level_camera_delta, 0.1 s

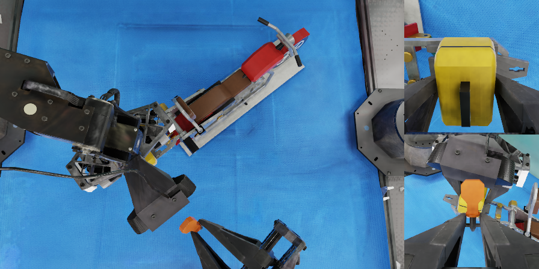R 14 383 -49, -73 21 65, 63 -16 76, 11. L -96 494 66, -1 100 0, -79 0 -62, 45. Camera 675, 4 98 19, 100 -4 0

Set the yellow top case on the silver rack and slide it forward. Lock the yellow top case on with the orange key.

R500500500500500500489 L507499506501500498455
